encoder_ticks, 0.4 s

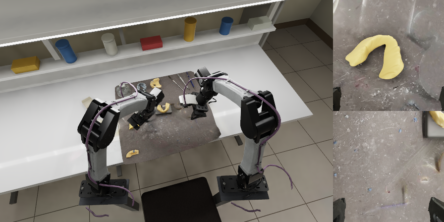R joints 21 112 86 -58 -24 -74, 337 -104 111, -6 41 -91, 99 11 -2, 76. L joints -35 113 76 -54 -22 -83, 327 159 64, 21 31 -93, 76 -65 -5, 89. Camera -146 23 908, 52 0 -85, -3 -100 -1
2290,3326,3028,1388,1777,1211,76,1653,3338,2918,1439,1798,1099,89

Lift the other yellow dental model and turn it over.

2290,3326,3028,1388,1777,1211,77,1658,3318,2899,1420,1770,993,90
